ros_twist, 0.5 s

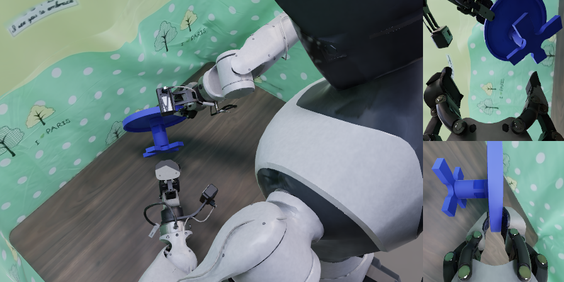R 451 -19 258, 62 30 -72, 74 -54 41, 20. L 351 128 226, 76 -63 19, 21 -4 -98, 109. Camera -23 390 1015, 35 -43 -83, -77 -63 0

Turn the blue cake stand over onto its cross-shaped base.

right_twist: {linear: {x: -0.031, y: 0.024, z: -0.082}, angular: {x: -0.29, y: -0.90, z: 0.41}}
right_gripper: {position: 0.000}
left_twist: {linear: {x: -0.005, y: 0.006, z: 0.006}, angular: {x: 0.00, y: 0.00, z: 0.00}}
left_gripper: {position: 0.109}
